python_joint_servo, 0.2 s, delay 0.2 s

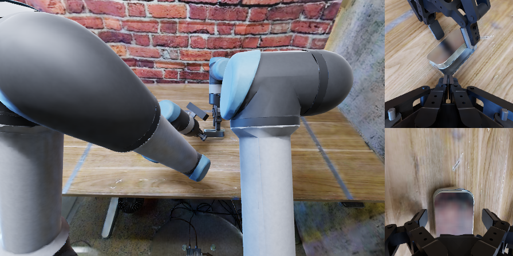R joints -177 -42 67 -81 -89 92, 607 -76 42, -55 0 -83, -83 -1 55, 85. L joints -214 -60 125 -189 -97 11, 553 -5 49, 39 -42 -82, -74 -68 0, 1. Camera 22 24 653, 69 1 -73, 1 -100 -1
right.servo_j([-3.093, -0.741, 1.176, -1.419, -1.545, 1.611])
right.gripper.move(0.085)
left.servo_j([-3.742, -1.052, 2.177, -3.291, -1.700, 0.187])
left.gripper.move(0.001)

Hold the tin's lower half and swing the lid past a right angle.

right.servo_j([-3.105, -0.834, 1.333, -1.626, -1.519, 1.593])
left.servo_j([-3.748, -1.030, 2.160, -3.296, -1.698, 0.182])
left.gripper.move(0.000)
